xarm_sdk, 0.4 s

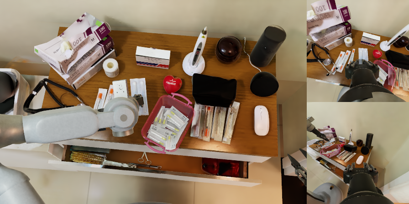R 299 -446 177, 73 34 -59, 42 -91 -1, 41. L 498 78 103, 48 -5 -87, 12 -99 12, 17. Camera 86 -5 1305, 31 1 -95, 3 -100 0
right.set_servo_cartesian([298.7, -446.2, 177.1, -179.5, -53.7, 24.4])
right.set_gripper_position(342)
left.set_servo_cartesian([498.1, 77.7, 103.0, 172.2, -28.1, 10.4])
left.set_gripper_position(140)

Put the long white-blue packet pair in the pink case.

right.set_gripper_position(344)
left.set_servo_cartesian([496.5, 111.4, 107.5, 175.1, -28.2, 6.4])
left.set_gripper_position(0)
